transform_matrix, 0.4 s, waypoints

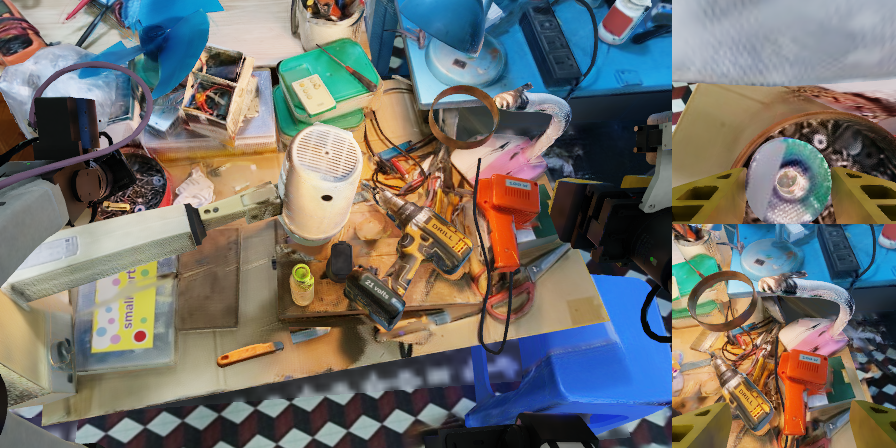R 251 -291 331, 81 0 -58, -1 -100 0, 59. L 438 315 76, 53 24 -82, 46 -88 4, 42. Camera 53 4 734, 40 -7 -92, -7 -100 4
right matrix: 0.580 -0.006 0.814 0.251 -0.007 -1.000 -0.002 -0.291 0.814 -0.004 -0.580 0.331; gripper: 0.059
left matrix: 0.712 0.464 0.526 0.438 0.400 -0.885 0.239 0.315 0.577 0.040 -0.816 0.076; gripper: 0.042

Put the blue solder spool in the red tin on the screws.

right matrix: 0.582 -0.002 0.813 0.251 -0.005 -1.000 0.001 -0.291 0.813 -0.004 -0.582 0.331; gripper: 0.060
left matrix: 0.730 0.455 0.511 0.433 0.395 -0.890 0.228 0.314 0.558 0.035 -0.829 0.065; gripper: 0.054
